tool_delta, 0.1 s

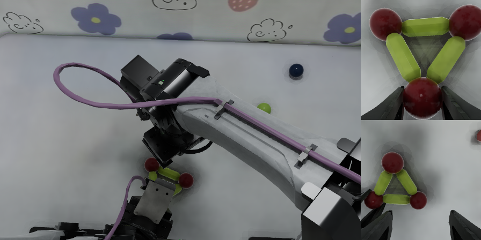R -19 607 151, -4 99 -9, 79 9 60, 55. L -69 690 47, 15 83 54, 92 9 -38, 34. Camera 721, -2 94 33, 100 2 0

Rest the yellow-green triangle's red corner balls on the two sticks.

R492519489502526492501 L500500500500500500466
